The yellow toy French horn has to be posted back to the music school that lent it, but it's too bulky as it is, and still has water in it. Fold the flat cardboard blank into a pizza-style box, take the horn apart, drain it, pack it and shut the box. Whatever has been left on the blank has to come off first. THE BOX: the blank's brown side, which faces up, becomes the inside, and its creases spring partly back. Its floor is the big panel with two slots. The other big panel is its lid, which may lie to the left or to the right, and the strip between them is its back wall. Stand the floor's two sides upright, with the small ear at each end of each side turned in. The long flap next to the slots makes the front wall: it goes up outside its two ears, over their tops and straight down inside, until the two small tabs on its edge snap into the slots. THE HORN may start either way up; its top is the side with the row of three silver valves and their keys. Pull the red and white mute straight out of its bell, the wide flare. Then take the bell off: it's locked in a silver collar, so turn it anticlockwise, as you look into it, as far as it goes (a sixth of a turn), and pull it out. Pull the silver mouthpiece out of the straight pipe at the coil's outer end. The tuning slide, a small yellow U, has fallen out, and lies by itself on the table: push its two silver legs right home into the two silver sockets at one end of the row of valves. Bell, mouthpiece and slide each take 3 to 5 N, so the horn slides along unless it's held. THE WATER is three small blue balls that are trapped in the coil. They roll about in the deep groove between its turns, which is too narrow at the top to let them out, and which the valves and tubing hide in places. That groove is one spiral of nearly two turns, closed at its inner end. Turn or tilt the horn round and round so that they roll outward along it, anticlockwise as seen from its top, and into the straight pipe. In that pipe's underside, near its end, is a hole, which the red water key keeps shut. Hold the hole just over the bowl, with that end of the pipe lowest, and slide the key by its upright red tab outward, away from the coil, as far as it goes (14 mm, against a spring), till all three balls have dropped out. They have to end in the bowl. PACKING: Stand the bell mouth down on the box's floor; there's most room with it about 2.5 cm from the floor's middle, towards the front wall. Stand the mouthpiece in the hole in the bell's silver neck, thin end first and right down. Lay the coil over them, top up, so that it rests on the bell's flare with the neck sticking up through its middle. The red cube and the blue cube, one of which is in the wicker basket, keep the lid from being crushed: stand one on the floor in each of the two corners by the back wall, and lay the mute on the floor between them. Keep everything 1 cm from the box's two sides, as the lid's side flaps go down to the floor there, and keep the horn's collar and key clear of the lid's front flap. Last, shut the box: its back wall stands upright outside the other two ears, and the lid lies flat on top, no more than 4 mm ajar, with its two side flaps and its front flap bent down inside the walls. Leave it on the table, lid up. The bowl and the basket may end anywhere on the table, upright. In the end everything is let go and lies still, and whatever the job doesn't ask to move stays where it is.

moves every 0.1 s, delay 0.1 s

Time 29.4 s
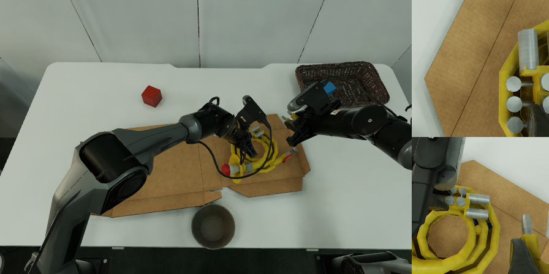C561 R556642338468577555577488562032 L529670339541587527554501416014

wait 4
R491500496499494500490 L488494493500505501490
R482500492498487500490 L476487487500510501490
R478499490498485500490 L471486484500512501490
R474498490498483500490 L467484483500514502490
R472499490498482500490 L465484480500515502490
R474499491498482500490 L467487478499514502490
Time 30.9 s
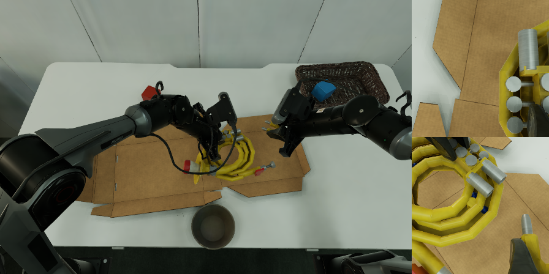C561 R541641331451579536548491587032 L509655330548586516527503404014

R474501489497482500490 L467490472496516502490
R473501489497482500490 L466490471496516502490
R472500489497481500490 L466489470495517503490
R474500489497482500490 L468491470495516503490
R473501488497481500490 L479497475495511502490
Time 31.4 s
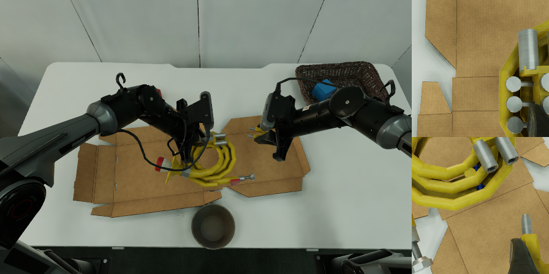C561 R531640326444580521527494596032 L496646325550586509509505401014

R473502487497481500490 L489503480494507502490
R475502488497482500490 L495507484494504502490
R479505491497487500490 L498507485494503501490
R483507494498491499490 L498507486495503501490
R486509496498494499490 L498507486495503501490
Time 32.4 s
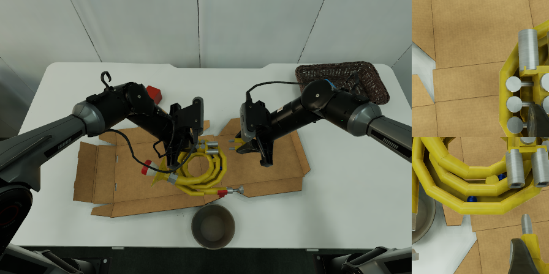C561 R519643320442581501500499600032 L492646319549587501501500400014

R492504501
R494503502
R495502503
R495502503
R496502503
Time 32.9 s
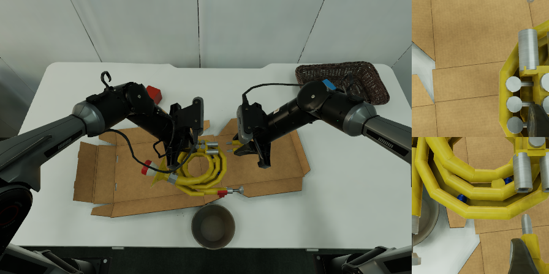C561 R518644319442581500498499600032 L492646319549587501501500400014

R496502503
R497501503
R498500502
hold
hold
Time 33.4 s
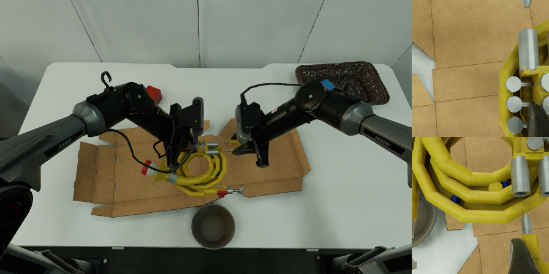C561 R517645320441581500498499600032 L492646319549587501501500400014

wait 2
R497502500499500501490
R495504499498500503490
R495503499498500503490
R495503499498500503490
R495505498498500503490
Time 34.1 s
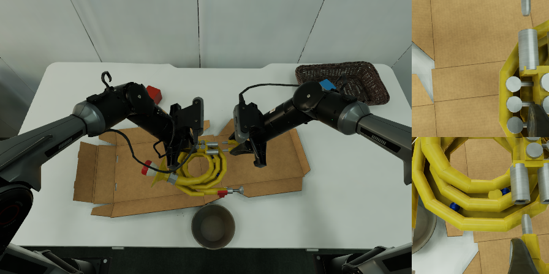C561 R515645320439579499498500600032 L492646319549587500502500400014

R497505498
R499504498
R501503497
R502503497
R502503497
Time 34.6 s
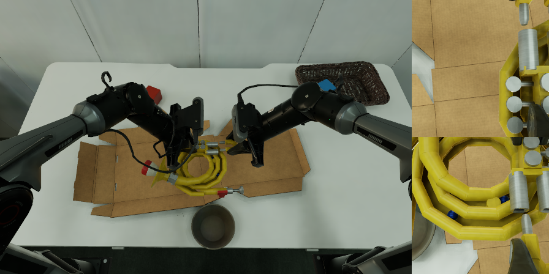C561 R513646320437578498498500600032 L492646319549587500502500400014

R501503497
R501502498
hold
hold
hold
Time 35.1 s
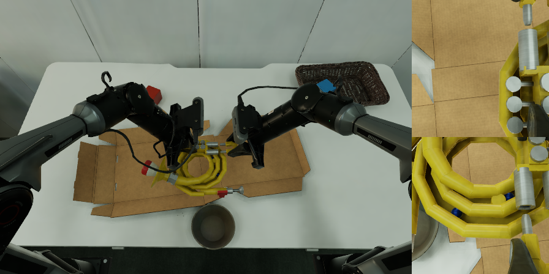C561 R514646320438578497498501600032 L492646319549587500502500400014

hold
R499500500
R498500500
R496500501
R495500500
R494500500
R493499501
R492499501500500503490
R491499502500500506490
R491497502500500506490 L502499500
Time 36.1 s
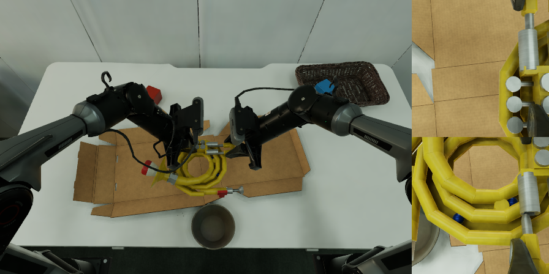C561 R512647319437578497498502600032 L491646319549587500502500400014

R491497499500500505490 L504497500501500499490
R493498498500500503490 L506496500501500498490
R493496499500500503490 L508495499
R491495498500499503490 L509495498501501497490
R490495497500499504490 L510494498501501497490
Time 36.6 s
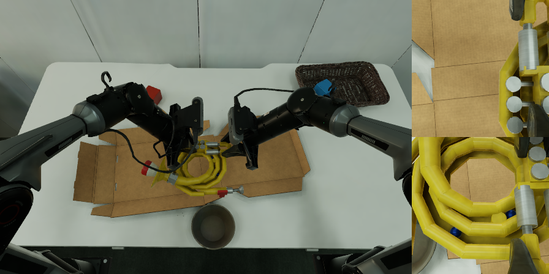C561 R510647320433575498498501600032 L491646319549587500502499400014

R488494497499499504490 L512493498501501496490
R488494496499499504490 L513493498501501496490
R488494496499499504490 L513492498502501496490
R486493495499498505490 L514491498501501496490
R484492494499498505490 L516490498501501495490
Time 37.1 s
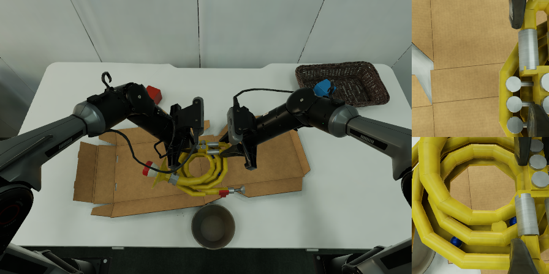C561 R509647320432573497498501600032 L492646319550587500503499400014

R483490494499499506490 L518488498502501495490
R483491494498499505490 L518489498502501495490
R484491494498499505490 L518489498501501495490
R484490494498499505490 L518488498501501494490
R484490494499498505490 L518488497501501494490
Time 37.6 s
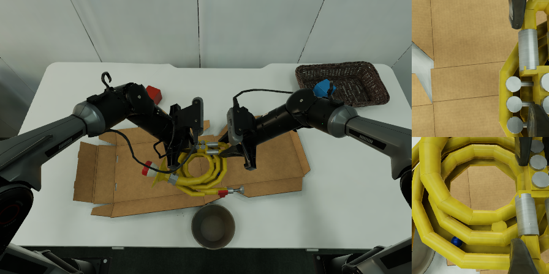C561 R508647320431572497497501600032 L492646319549587500503499400014

R488492495499499504490 L514491498501501496490
R490493496499499503490 L511492498501501497490
R492495497 L510493498
R492494497 L510493498
R494496498499500502490 L507495499501501498490
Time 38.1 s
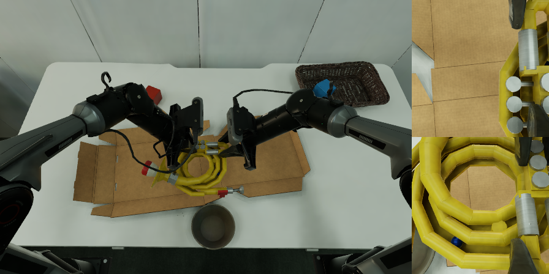C561 R508647320431572498498501600032 L491646319549587500502499400014

R496497499499500501490 L505496499501501499490
R498498500500500500490 L503498499
R500499500 L501499499501501500490
L501498499
L502498499
L502498499
L502498499
L502498499
L502498499
L502498499
L502498499
L502498499
L501498499
L501499499
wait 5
R501499499
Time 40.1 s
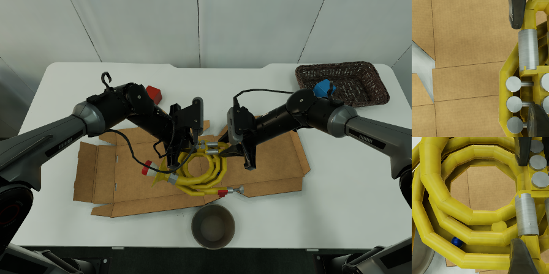C561 R508647320431572498498501600032 L492646319549587501502500400014

R501499499500500500514
R501499499500500500514
R500499499500500500511
L498499503
L497499503
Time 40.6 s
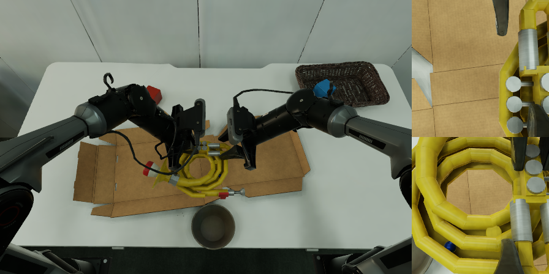C561 R508647320431572498498501600045 L493646318549587500500500400014

L497499503
L497500503
L498500502
L499500502
hold
hold
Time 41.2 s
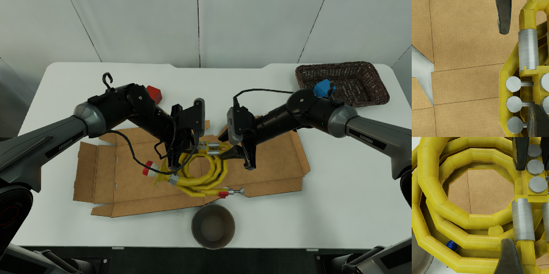C561 R508647320431572498498501600045 L492646319549587501501500400014

R508487500
R516475500
R515476500
R514483500497502499500 L500493498494496495490
R512489499494504498500 L499485495489492491490
R510496497490507498500 L499478493485490486490
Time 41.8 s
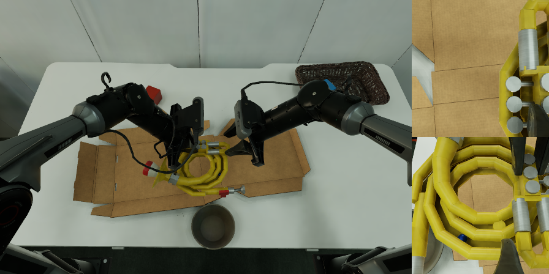C561 R511640319430571497498502600045 L492646319550587501502499400014

R507500496488509498500 L501473491484491484490
R506504495487510498496 L499475493489495483490
R505507494486510497500 L496479496495499483490
R505509492485510497495 L491485501506503485490
R506512490485510496500 L490487504514506487490
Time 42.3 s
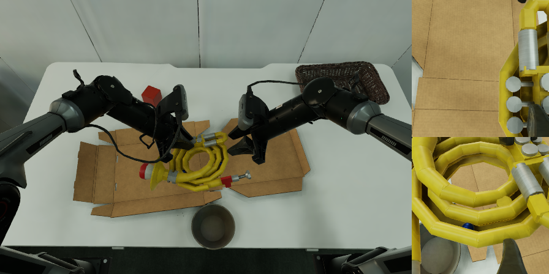C561 R514639318431572495513518597042 L490637319567574496513483402014

R506512490485510496500 L488492503520506492490
R505511491485509496500 L486498503523505497490
R505510491485509497500 L486501503523502503490
R505510491485510497500 L486502502522499507490
R505511490485510496494 L488502500519494511490
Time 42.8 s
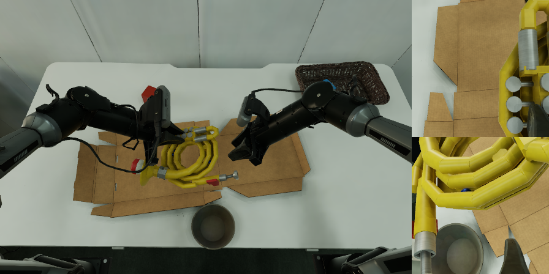C561 R515641315432573491527536589040 L484634321572568513508510401014

R505511491485510496494 L490504498516491514490
R505510491485510496495 L492506494512488517490
R505510491485510496500 L492506493508486518490
R506510491485510495500 L493506493504483518490
R506510490485510495500 L493505495501481517490
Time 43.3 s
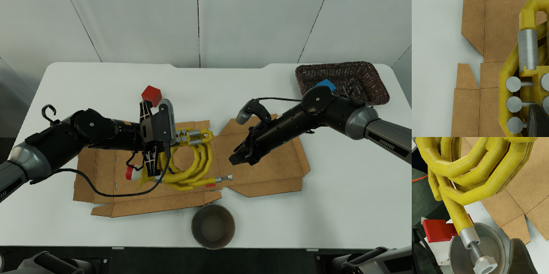C561 R516644312433574488542550576033 L481635318553578534516529406014

R506511490485510495500 L494504495499480515490
R506511490485510495500 L495501497498480514490
R505510490486510495494 L497497498496480512490
R506510490486510495494 L498498497494480511490
R506510490486509495495 L499501496492480510490
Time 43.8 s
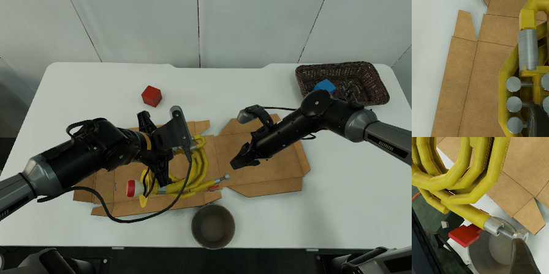C561 R517646309435574484555561557029 L478637314526589538536528411014

R505509490486509495500 L499503495491480509490
R505509490485510495500 L499503495490480506490
R506509490485510495500 L499503496490481504490
R506510490485510494500 L499502496490481502490
R506510490485510494500 L500503495489481500490
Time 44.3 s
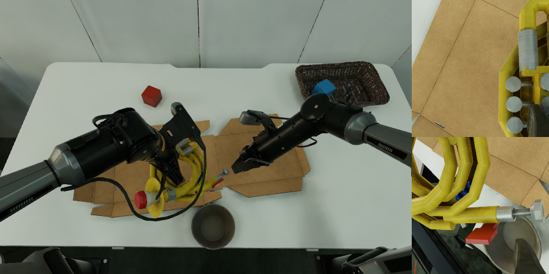C561 R518648306436574480565566539026 L477638310509595529558519421014

R506510490485510494494 L500503493489481496490
R506510489485510494494 L500504494489480494490
R506510489486509494495 L499503495490480492490
R507510489486509493500 L498503497492480491490
R507510489486509493500 L498502498494481489490
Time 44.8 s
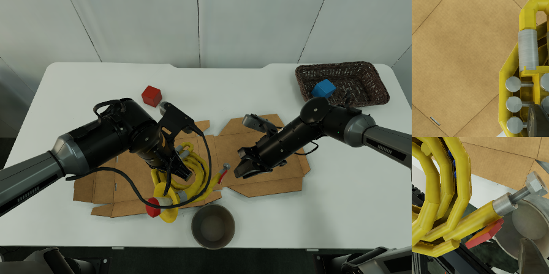C561 R520650302438575476574566514020 L477639306509598515581502441014

R507510489485510493500 L497502497496481488490
R506510489485510493500 L496501498499481486490
R506509489485510493500 L496500500502481484490
R506509489485510493494 L494499503506482483490
R507510488485510493494 L493499505509483483490
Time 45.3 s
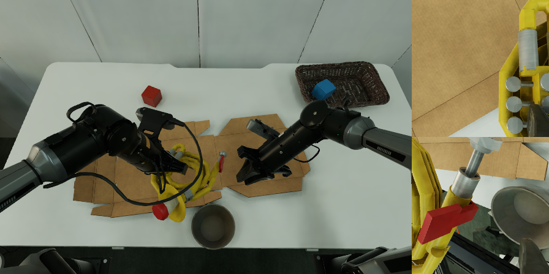C561 R521651299440575473579561491018 L474640303522597514593483466014

R507510488485509493495 L492498508513485485490
R507510488486509493500 L490497511517486486490
R507509488486509492500 L487495514521488488490
R507510488485510492500 L485494517525490491490
R507509488485510492500 L483492519527494496490
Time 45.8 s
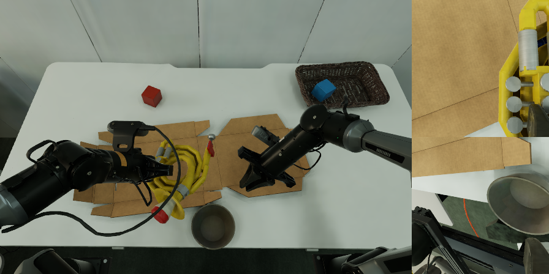C561 R523653295441575469581551470012 L469640303535587535594469483014

R507509488485510492500 L481491521529498501490
R507509488485510492500 L483491520529503506490
R507509488485509492500 L485490519528507509490
R507509488486509492495 L489491517525511513490
R507508488486509491495 L493491514522513515490
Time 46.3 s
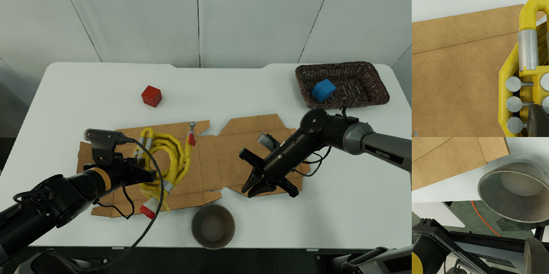C561 R524654292442574465579538452012 L459641308528575559596480481014

R507508488485510491500 L496493510517515517490
R507508487485510491500 L499495506514516519490
R507508487485510491500 L503498501510516521490
R508508487485509491500 L504502497507515523490
R508507487485509491494 L505506492502513524490
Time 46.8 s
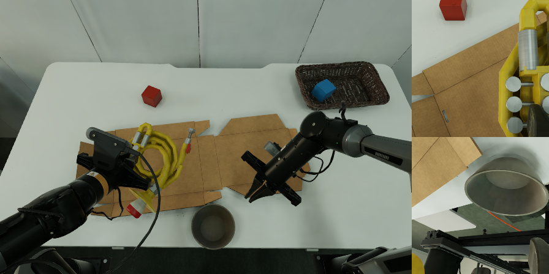C561 R525655288444574461572520434006 L455640311520569570592511463014

R508507487485509491494 L507509489498512524490
R506507489489506493500 L512511484494511524490
R505506492493503495500 L516511480491510523490
R504506495496500497500 L521513474487508519490
R504505496497499498500 L523515470484506517490
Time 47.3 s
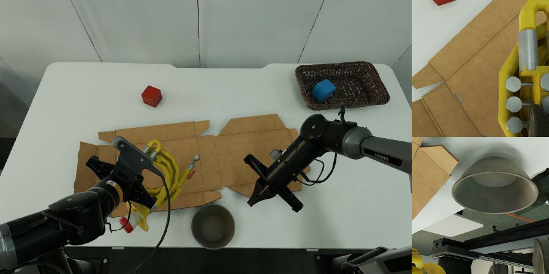C561 R527656286446573458566506425000 L457645303506579561580532450014

R504505496497499498500 L518511478488504512490
R504505496497499498500 L519512477488504509490
R503504497 L521513475486503507490
R502503497 L521512476487503506490
R501501498 L523514473486503503490
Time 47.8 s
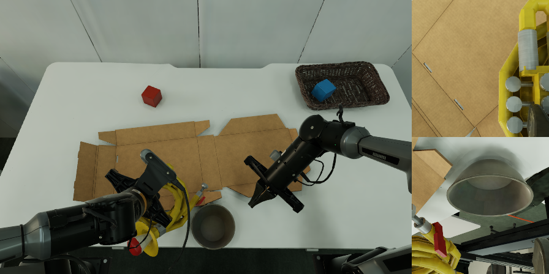C561 R527657285447573456567504426000 L465650292497591542576529442014

L523515471486502501490
L522515473487502500490
R487503498 L517521481490502500490
R475507496 L513527488494503500490
R477506498 L510521495498504500490
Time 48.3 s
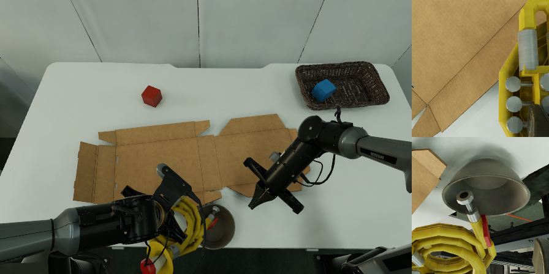C561 R526658283449573454568502426000 L472657281498597524578516440014

R474506502501502502500 L506514498500504500490
R473505504 L502507500501504501490
R472505504 L501505501501504501490
R479503505502502501500 L500505501501504502490
R481502506502502501500 L500505501501504502490
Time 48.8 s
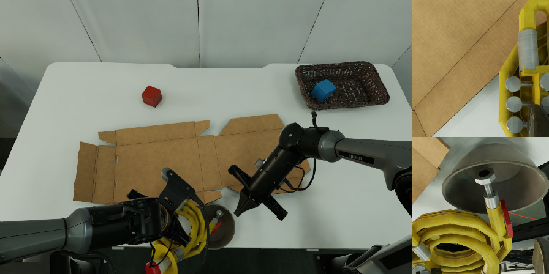C561 R518661280449571452569500427000 L474660280499598522578514439014

R482502506502502501500 L500504501501503502490
R482502506503502502500 L500502501501503501490
R484501506503502502500
R485501507503502502500
R485501507503502501500
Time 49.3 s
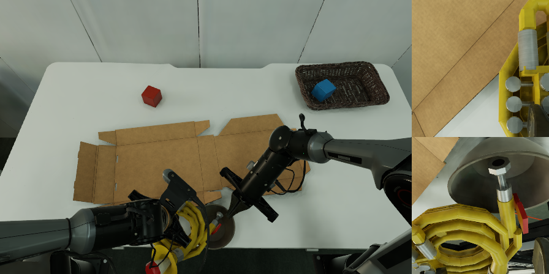C561 R513662279449571451569500428000 L474661280499598522577515438014

R485501507502502501500
R486500506502502501500
R489499507502502502500
R492499507503502502500
R493499508503502502500
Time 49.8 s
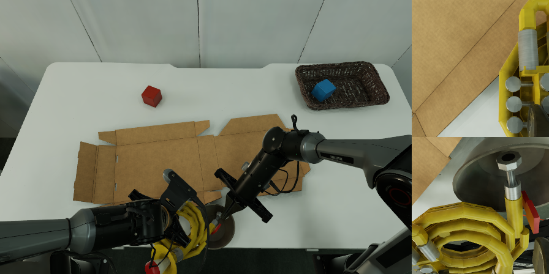C561 R511663279450571451569499428000 L474661280499597523576515437014

R494499508503502501500
R494499507503502501500
R495499506502502501500
R497499504
R498499502
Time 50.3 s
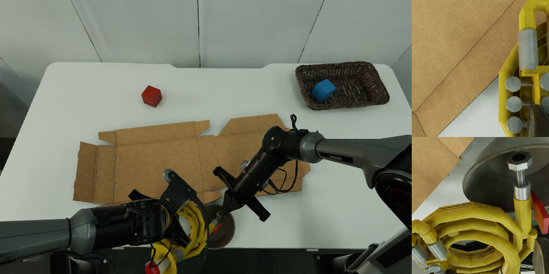C561 R509663280448571453568501427000 L474661280499597523576515437014

hold
hold
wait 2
R494508495
R488516489501499501500
R485521486
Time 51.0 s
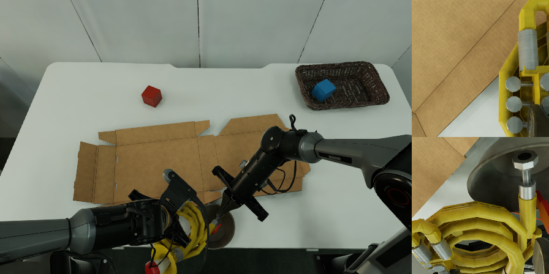C561 R508663281448572454568502426000 L474661280499597523576515437014

R486522485500498501500
R490518488
R494513490
R502509490
R508507489
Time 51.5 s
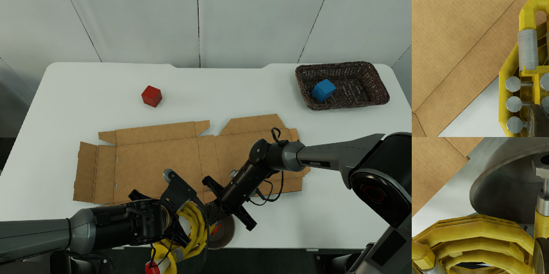C561 R502670277447571454569504427000 L474661280499597523576515437014

R513506488
R514504488
R514502488
R516502487
R513502488
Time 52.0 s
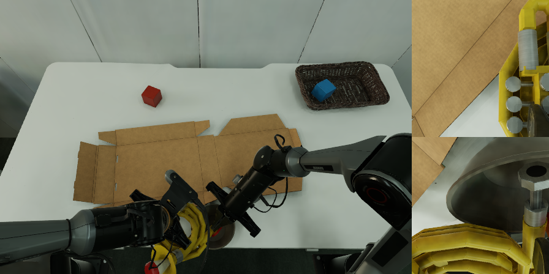C561 R505672273447571454568504427000 L475661279500597523574515435014

R510501491 L498501501
R508501492 L498500501
R508501493
R508501492
R508501492
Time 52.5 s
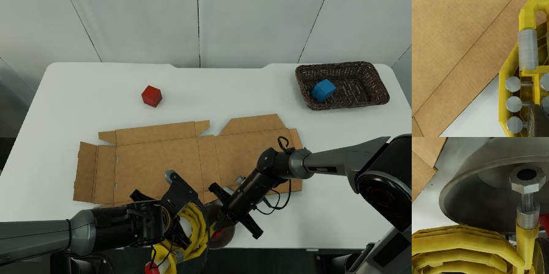C561 R506672273446571455568505427000 L475661279500597523575515435014

R501499497
R494497504
R489495508
R486494509
R493484511
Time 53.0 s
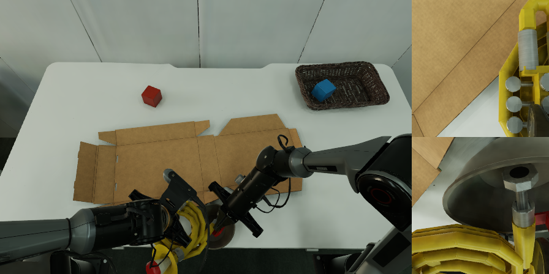C561 R505671274447572454568504427000 L474661280499597523577515438014

R502474514 L502500499500503500490
R508466516 L502500499500503500490
R511461519
R507471515
R502483509
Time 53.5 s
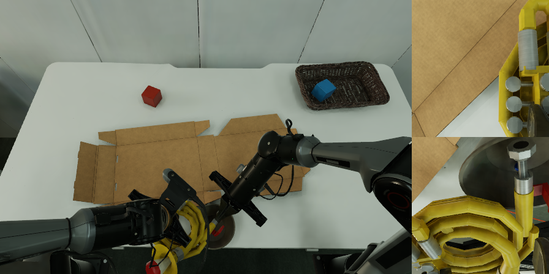C561 R507662278448571452569502428000 L474661280499597523577515438014

R499492506
R498494505
R497494506
R497494506
R497495505
